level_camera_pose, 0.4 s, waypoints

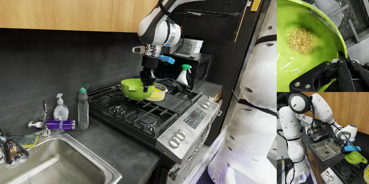R 66 304 773, -5 99 -10, 39 -7 -92, 4. Camera 522, 4 38 92, 99 -11 0
R516576443495599490539493408004

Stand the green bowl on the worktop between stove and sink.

R503576427493600496493495400001
